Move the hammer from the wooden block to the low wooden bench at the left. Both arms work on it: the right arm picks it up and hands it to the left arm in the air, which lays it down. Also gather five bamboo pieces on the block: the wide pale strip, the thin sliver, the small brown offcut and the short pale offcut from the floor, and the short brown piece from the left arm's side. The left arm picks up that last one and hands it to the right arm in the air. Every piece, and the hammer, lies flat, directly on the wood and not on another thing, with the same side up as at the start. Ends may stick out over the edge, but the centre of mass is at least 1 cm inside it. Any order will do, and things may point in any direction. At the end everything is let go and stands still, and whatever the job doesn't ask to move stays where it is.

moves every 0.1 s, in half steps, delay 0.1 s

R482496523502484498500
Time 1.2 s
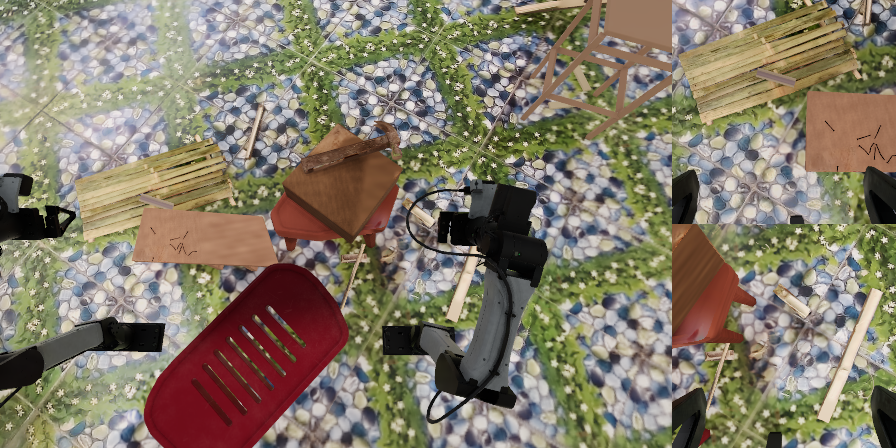C573 R573686309499589546600501500098 L341684310500587549600500500098

R464492543506470498500
R449486562510456497500
R442474570514450495500
R438470569518448495500
R436470569518446495500
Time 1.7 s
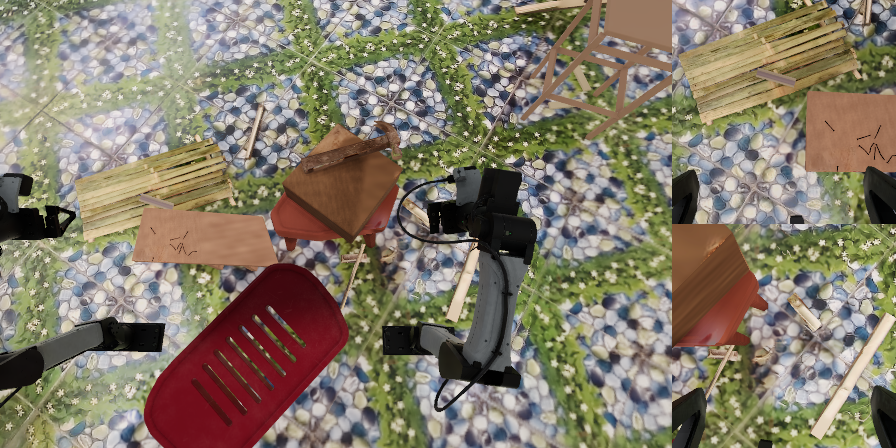C573 R566686320490588547597499523098 L341684310500587549600500500098

R435474567518446495495
R432474569518446495495
R431474567520446496493
R431474567520444498495
R429476565520444498493
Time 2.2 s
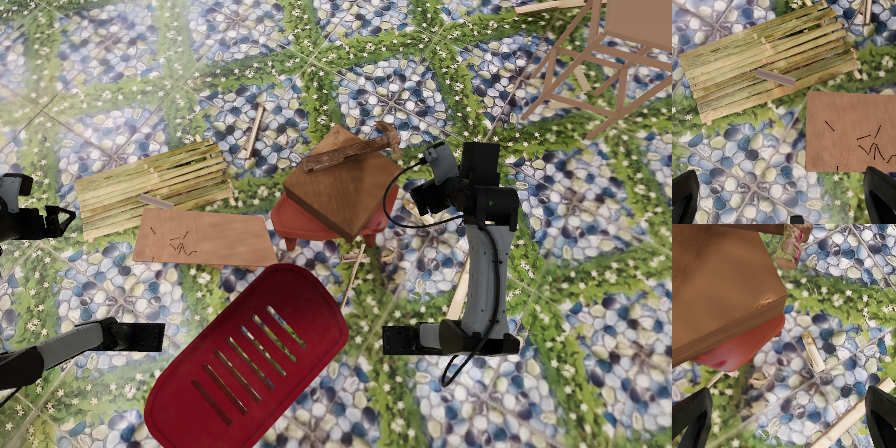C573 R555685332478585548587494549090 L341684310500587549600500500098

R429478565522444498495
R425482562524444498494
R425482560524446498500
R423482558524446498493
R425484558526446498495
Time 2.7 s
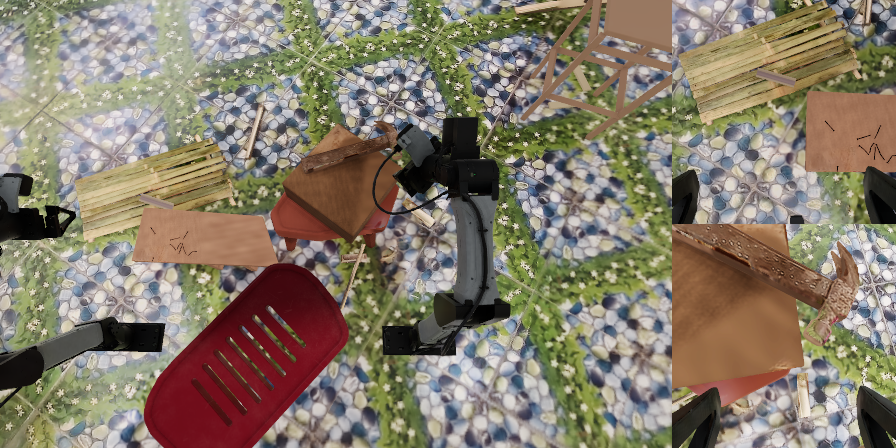C573 R541685346463581546564486575079 L341684310500587549600500500098

R445484540522460500500
R449484534520462500500
R451482532520466500500
R449484532520466500500
R460490521514474501500
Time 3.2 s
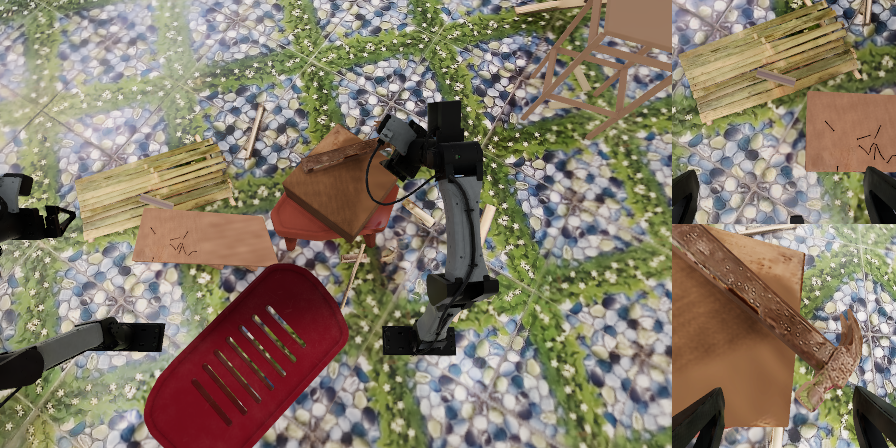C573 R533685354455577545546477586077 L341684310500587549600500500098

R464488519514476501500
R466486519514478503500
R465486517514478503500
R467490515512480503500
R469488514512482503500
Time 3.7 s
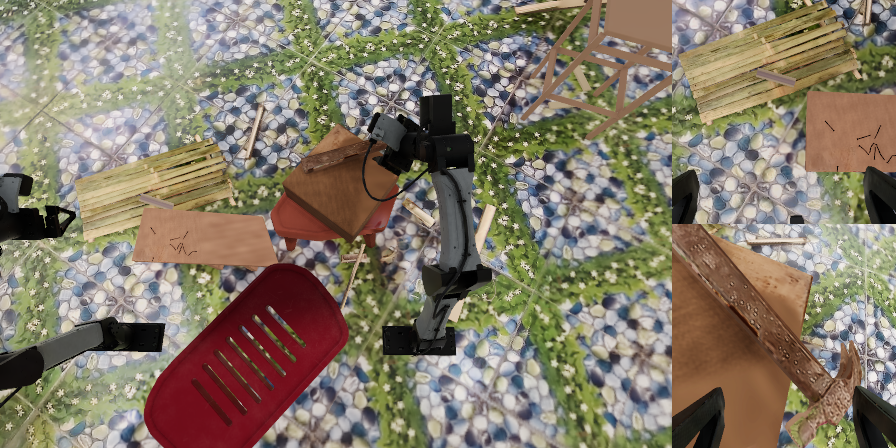C573 R529686358451575544537472589077 L341684310500587549600500500098

R471488514512484503500
R471486514512484503500
R473488514512484503500
R477488510508488503500
R482488505508490505500
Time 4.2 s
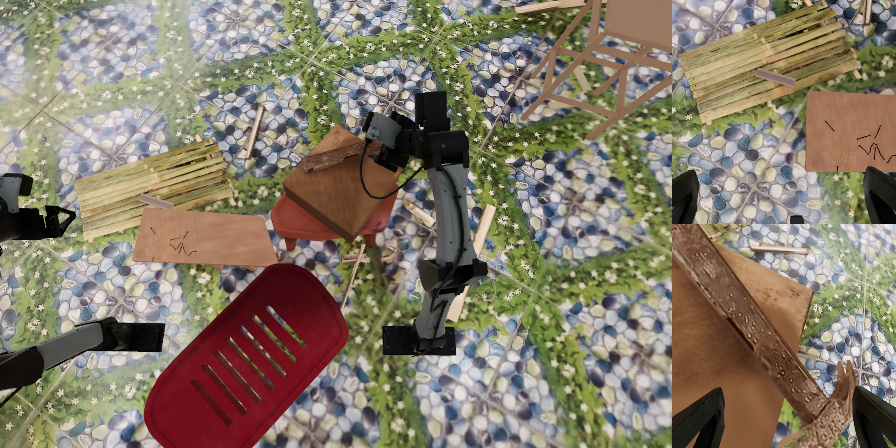C573 R526686360448574544531469590077 L341684310500587549600500500098

R484488503506492504500
R486490499504492504500
R486492497504494502500
R486492499504494502500
R488492499502496502500
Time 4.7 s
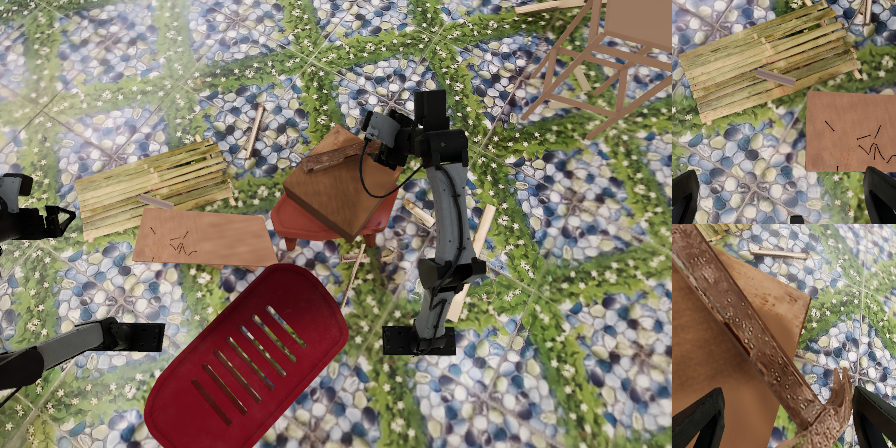C573 R525686361447573544530468590077 L341684310500587549600500500098

R492492499
R496494502
R500500500
hold
hold
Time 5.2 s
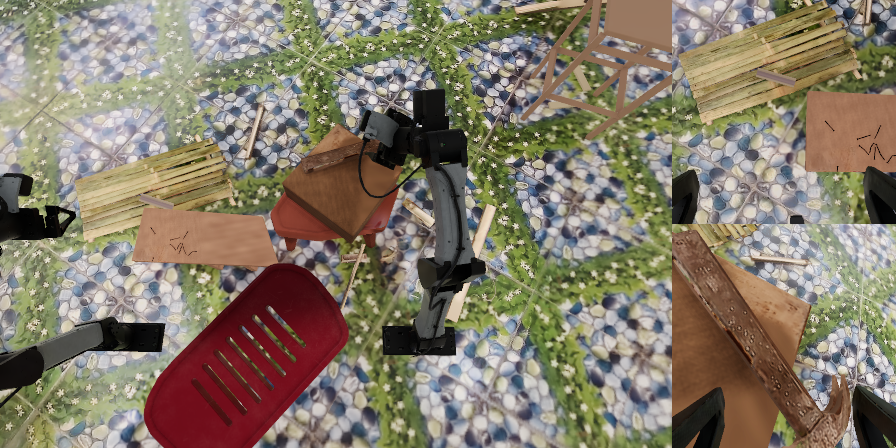C573 R524684361446572544529467590077 L341684310500587549600500500098

hold
hold
hold
R497528510496496496500
R492556521493490491500
R490572525491488489500
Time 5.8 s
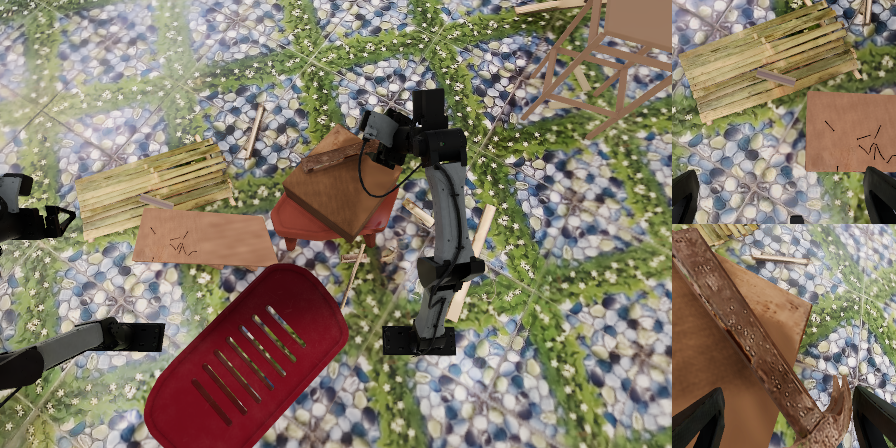C573 R524686361446572543528467590077 L341684310500587549600500500098

R488572523491490489500
R489554515495492492500
R491538509498496494500
R495530510498498494500
R500528504496500494500
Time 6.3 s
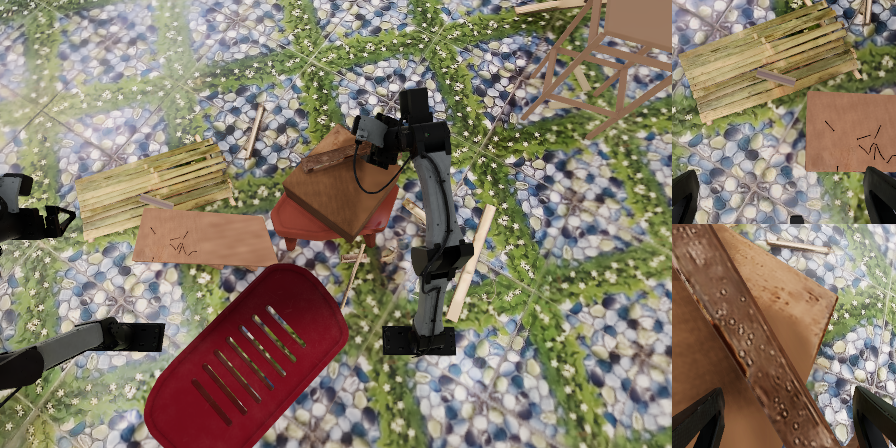C573 R520698365446577535520472594077 L341684310500587549600500500098

R502530504494500494500
R502530504494500494500
R502532506494500494500
R502526506498502494500
R502522506498502494500
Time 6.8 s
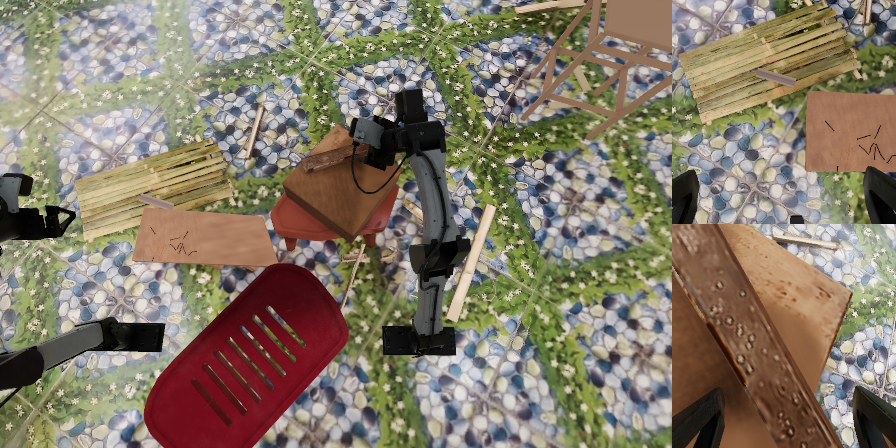C573 R520703366447578532519474595077 L341684310500587549600500500098

R502520502498502494500
R504518500498502494500
R506516500496502494500
R506514498498502496487
R506512500498502496487
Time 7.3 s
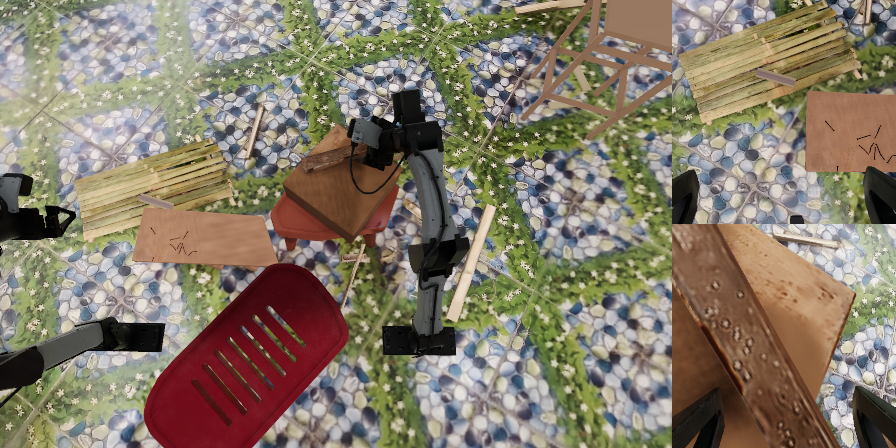C573 R519704366447579531518474595070 L341684310500587549600500500098

R506512500498502496494
R506504498
R504504498
R504504498
R502506496498500498486
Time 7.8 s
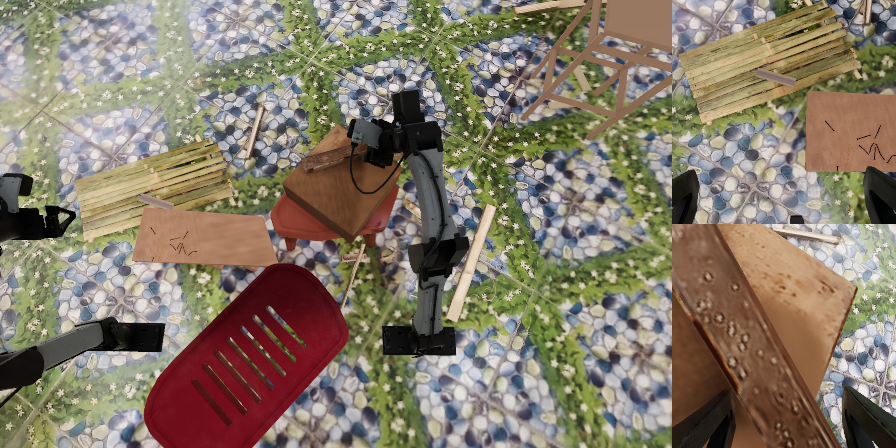C573 R520705367449580532519474595064 L341684310500587549600500500098

R502508498500500500486
R500504498500500500460
R502504496498502500460
R503508492494504502460
R502510494492504499460
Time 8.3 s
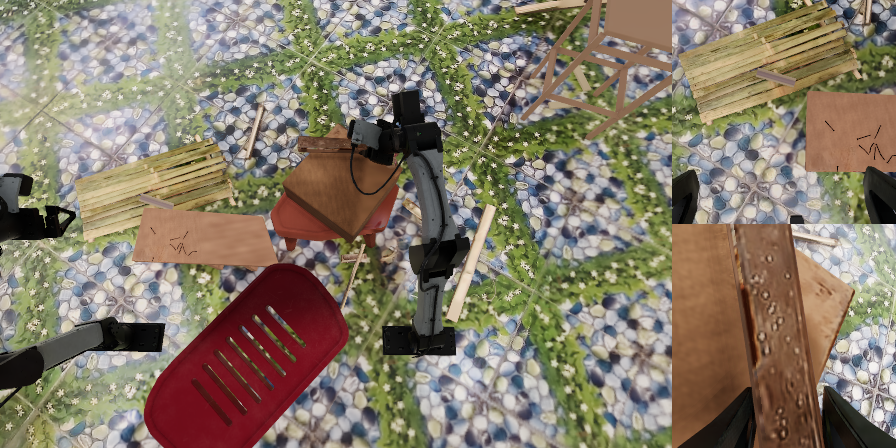C573 R519705367448579533517471594041 L341684310500587549600500500098

R502510494492504499460
R502508496494504502460
R502508496494504502490
R502508496494504502490
R502508496494504500490
R502508496494504500490
R502508498
R502508498
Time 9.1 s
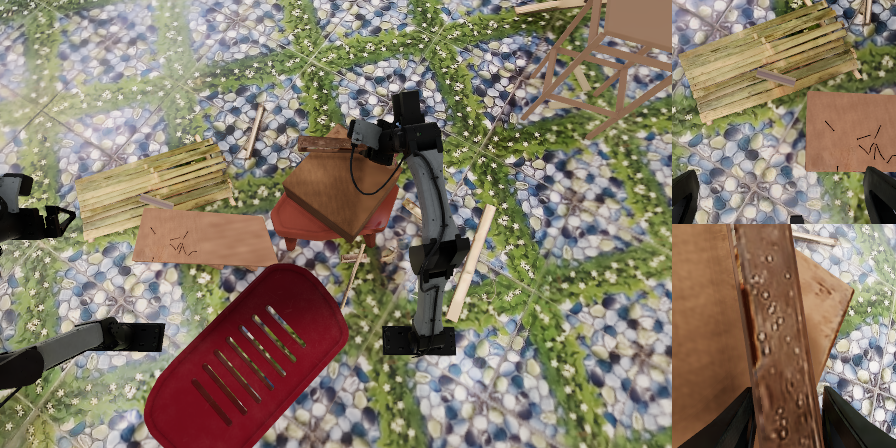C573 R519705367448579534518472594041 L341684310500587549600500500098

R500508498
R500508498
R500506500
R500506500
R500506500
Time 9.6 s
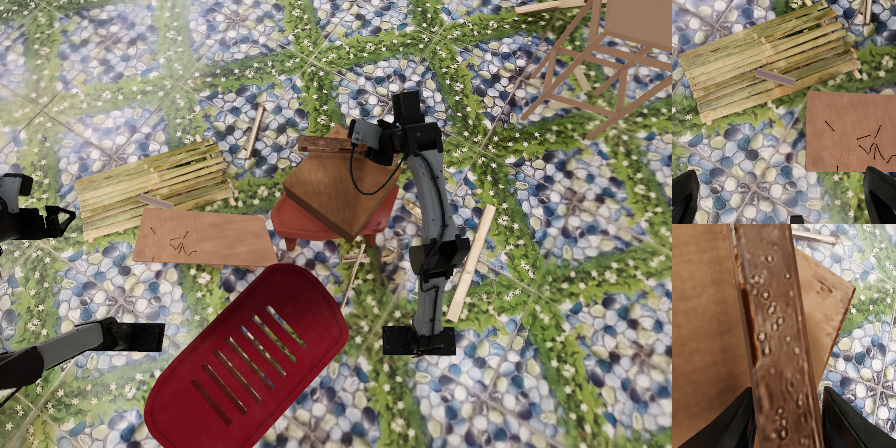C573 R520705366449579533519473595041 L341684310500587549600500500098

R500506504
R500506504
R503490510508498501490 L530494496502512498500
R507474517516498499490 L559488493504522498500
R505474514516498499490 L555488492504520498500
R505452512522496500490 L563482485508524497492
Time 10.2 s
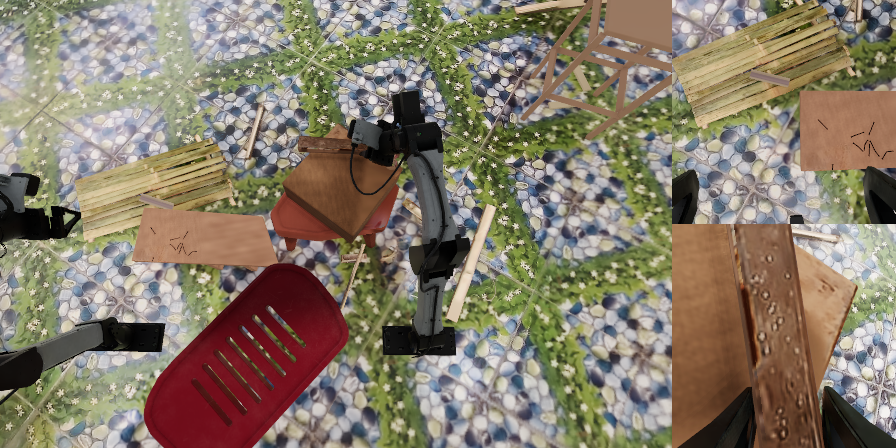C573 R520705366449580533519473595041 L346683311504587549600500492098

R503430510530496498490 L574476482510528495492
R503416510534494499490 L578476480511528493500
R487402491536490497490 L578478480509530493500
R468386471538488497490 L580480480509530491500
R455374456540484497490 L580478480509530491500
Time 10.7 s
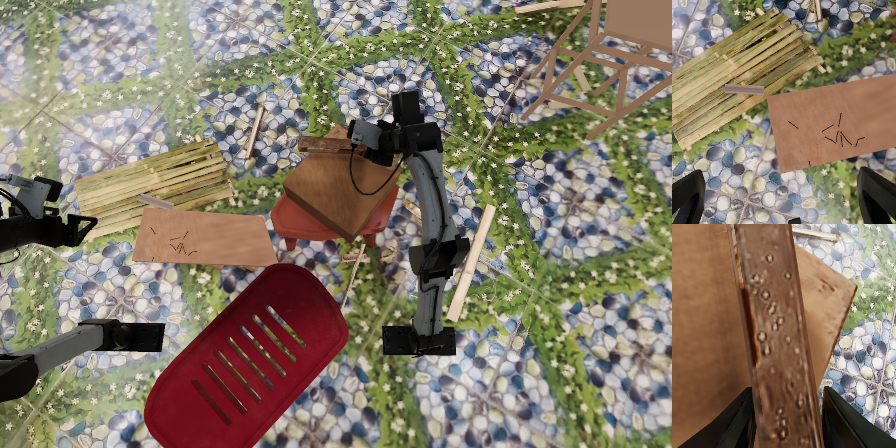C573 R520705366451580533519472594041 L358681309513585551597499475091

R441372437536480501490 L578476480511530491492
R452374450534482507490 L553478486509520493492
R450374444533484509490 L555476486511520491500
R451374440533484511490 L563474485511524491500
R443376429531484511490 L576470482513528489495
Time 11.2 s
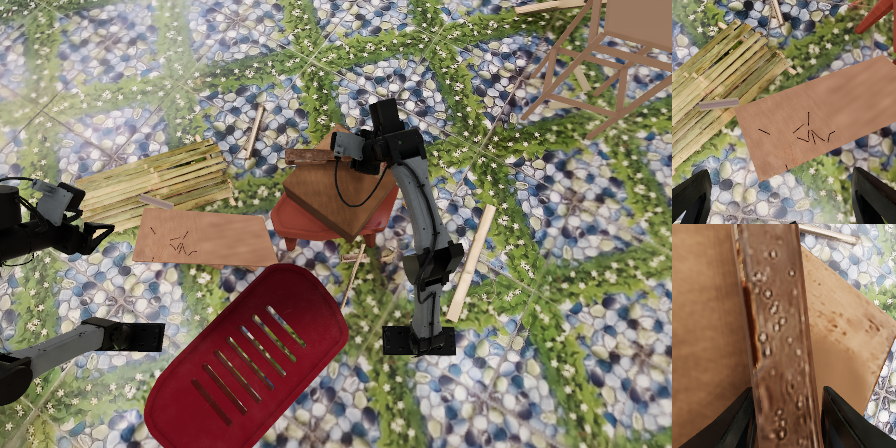C573 R511705358455584530511472595040 L371680306524583549591498459084

R450376446531484514490 L553474486511520491495
R450378444531484516490 L555472484511520491500
R450380442531486516490 L562470483511524489500
R447382432529486516490 L576468480513528489500
R432384424529484518490 L578466480513530489500
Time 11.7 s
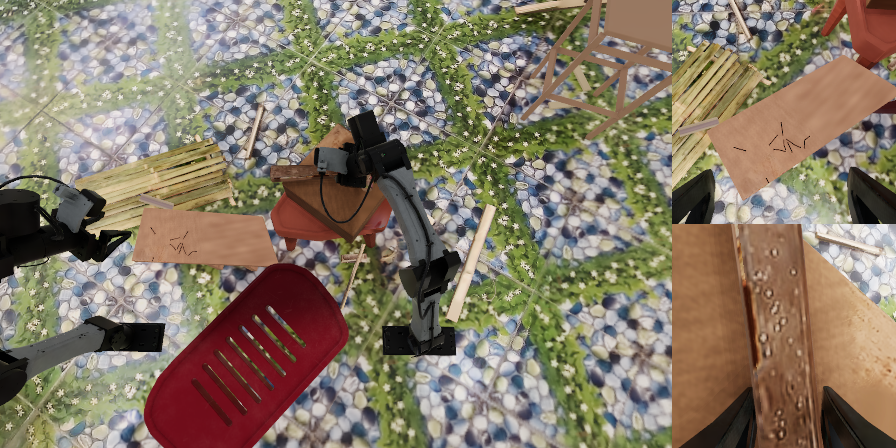C573 R500704346456587524503475597040 L385678303536581547581498442079

R430388424528482520490 L580466480511530489500
R436390425526484522490 L580466482511530489492
R440392427526486522490 L584466483511532487492
R440392427524486524490 L584466481511532487500
R438394425524486526490 L584466479513532487500
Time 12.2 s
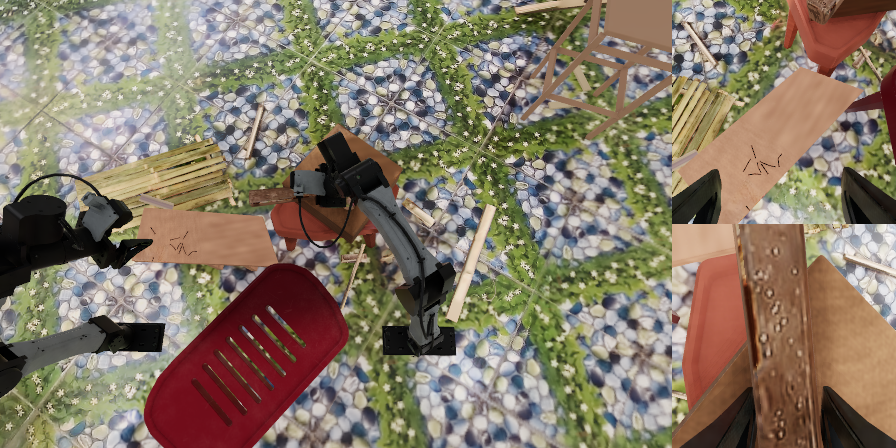C573 R487704331456588519495476597040 L400676299548577542568498426072

R438394425522486528490 L586468479513534489500
R438394425522488528490 L586470477513534489500
R438390423522488532490 L588474477513534491500
R440388423519488534490 L588476477513534491500
R446386425519488536490 L582478478513532491500
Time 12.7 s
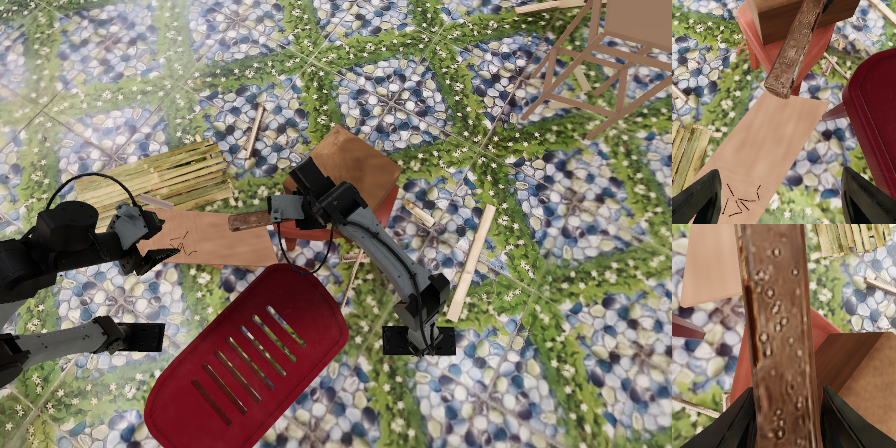C573 R475705317454588516489477597040 L417676296558574535551501414072

R460386445519492534490 L560476483511526491500
R468384453519492536490 L551480484511522491500
R471382462519492536490 L549478484511522491500
R473380464519492536490 L547484484509520493500
R475376466521492538490 L543490485506518494500
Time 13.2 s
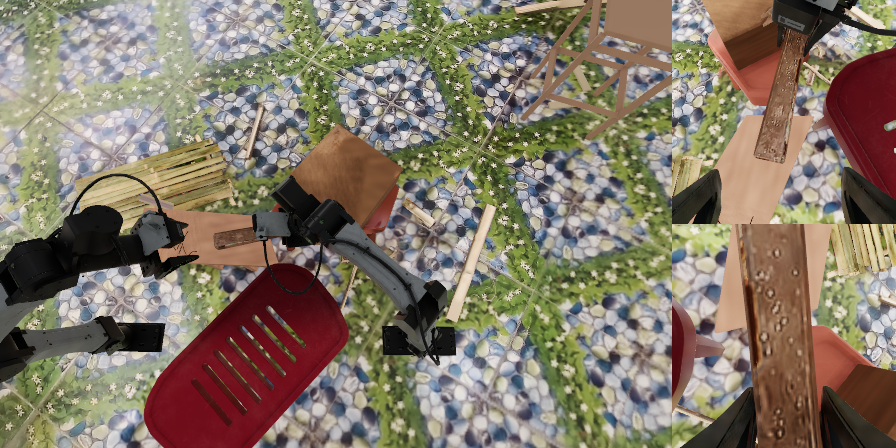C573 R469705308453587513487478597040 L426676294563572531540504409072

R478376470521492538490 L537486487506516494500
R484374475523492536490 L533486487506514494500
R486372477523492536490 L531484488506514494500
R486372477523492538490 L529482490507514492500
R486372479523492538490 L529482490507512492500
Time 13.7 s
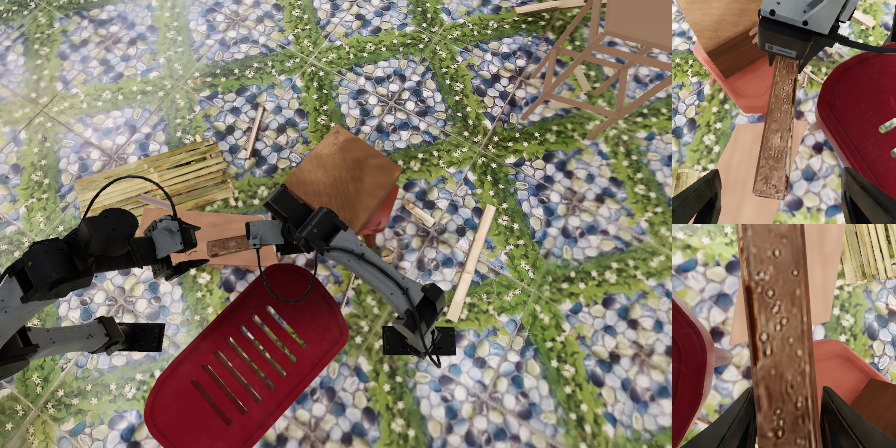C573 R465705304451587511486479597040 L432678293564572527534505406072

R488372479523492538490 L529482490505512492500
R491374483523492536490 L523484490504510494500
R493374487523494536490 L519482491502508494500
R497374492523494536490 L515478491505508492500
R497374492523494536490 L513476493505508492500
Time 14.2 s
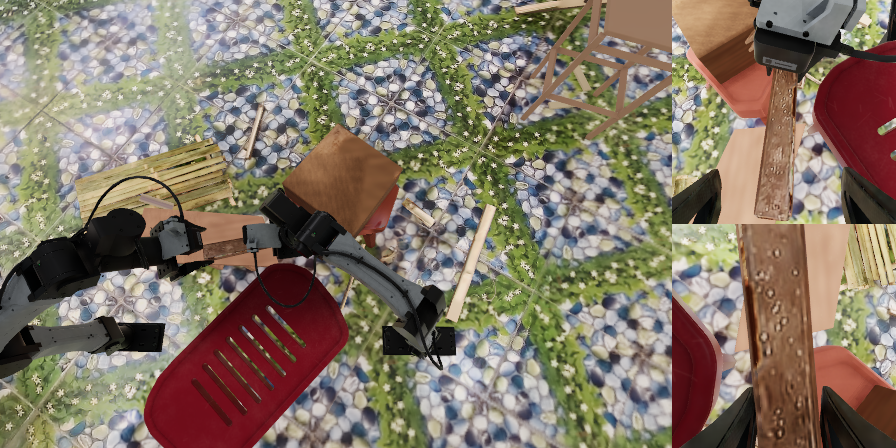C573 R464705302450586511486480597040 L434679292565572526532506405072

R497374492523492536490 L513476493505506492500
R497374492523492536490 L513476493503506492500
R501384490522492532490 L511478493503506492500
R503404488516494525490 L508484497502504494500
R503432490511494517490 L504492496
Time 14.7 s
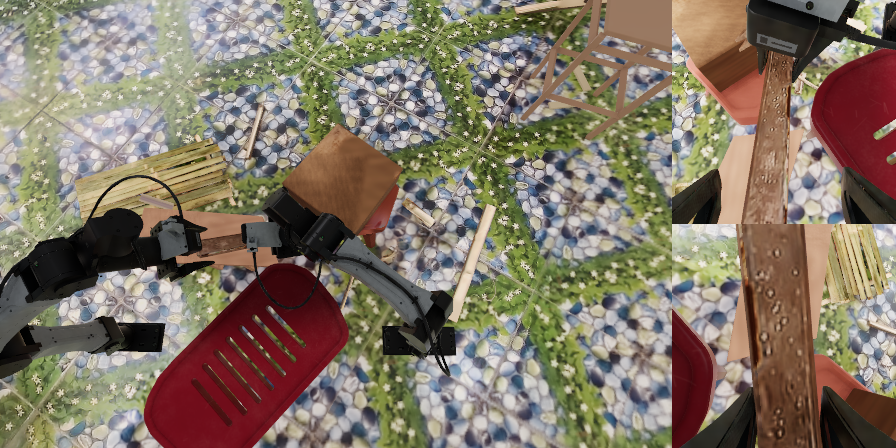C573 R464696302443580516488472595040 L435676292567570526530506405072

R500458494507496511490 L502494498
R496476500506496506490
R496486502
R498486502
R498488502
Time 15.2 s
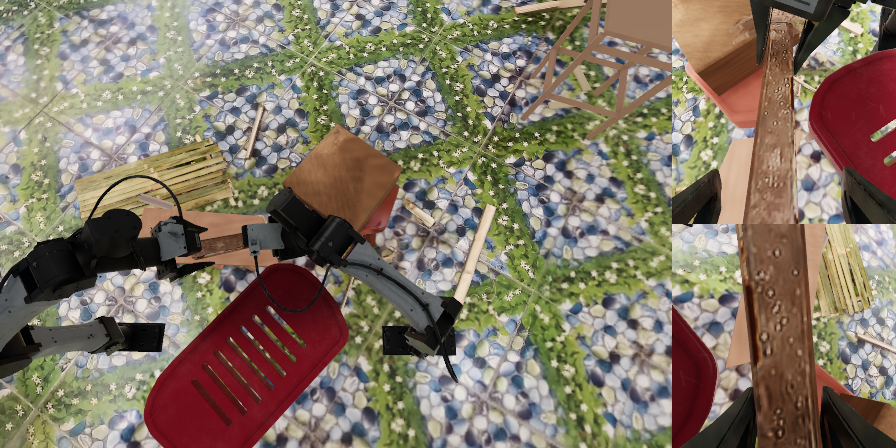C573 R464690301438577517487469594040 L435676291568569525529506404072

R500492502
R500496502
hold
hold
L517518513500502506500
L532532523499506510500
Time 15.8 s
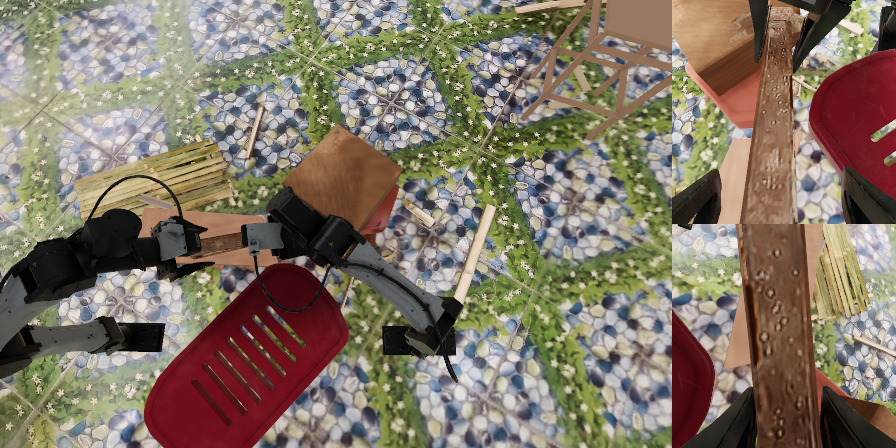C573 R463689301437576518487468594040 L436675292568569525529507404072

L538542525499506512500
L531546518499506510500
L521534512500504506500
L513530507
L511536507500502506500
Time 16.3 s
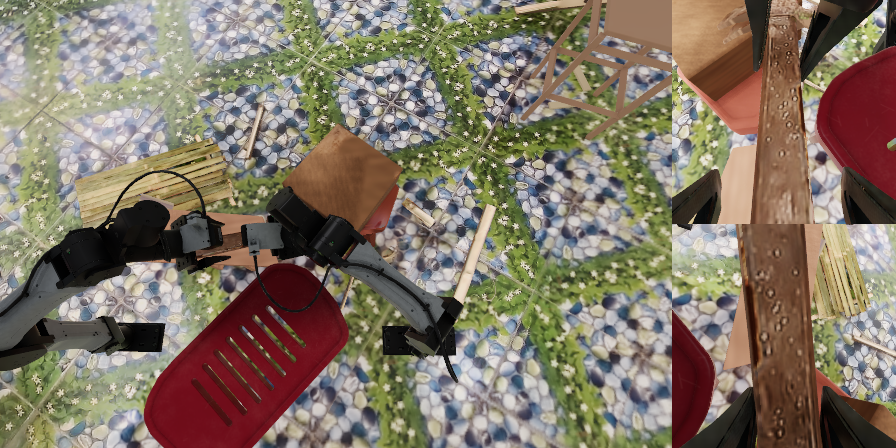C573 R463689301437576518487468594039 L443681296566571524526508404072

L506538504497502508500
L502546502495502510500
L500548500495500510500
L500552500495500510500
L500554500493500509500
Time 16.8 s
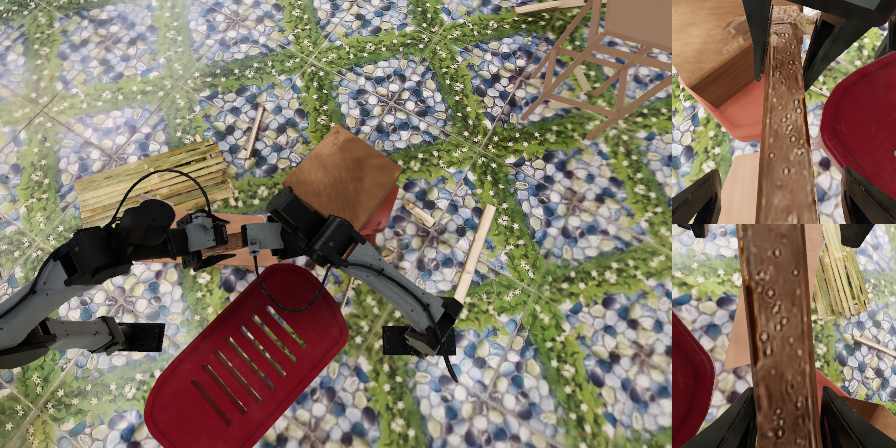C573 R463689301437576518487468594039 L445683297567570524525509403072

L500552502495500510500
L498546500495500510484
L496542500495500510484
L494538498493500509493
L494538498493500509500
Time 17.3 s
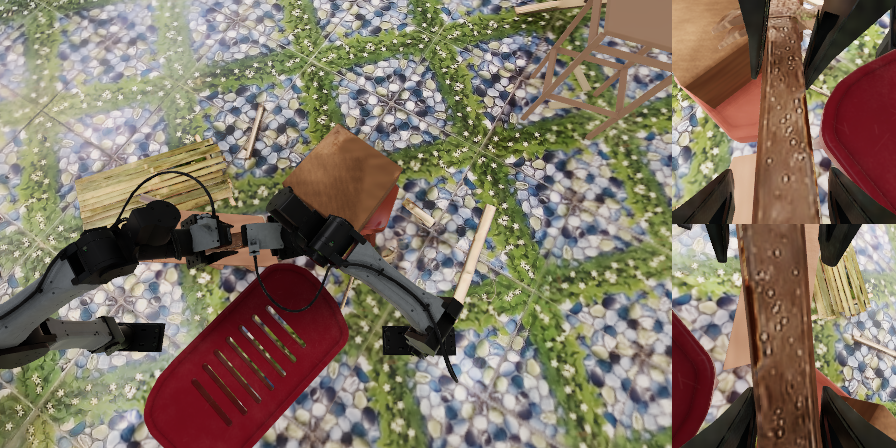C573 R463689301437576518487468594039 L445685298567571524524509403056

L494536498495500510500
L494536498495500510500
L494530498495500508500
L496518500
L496510500
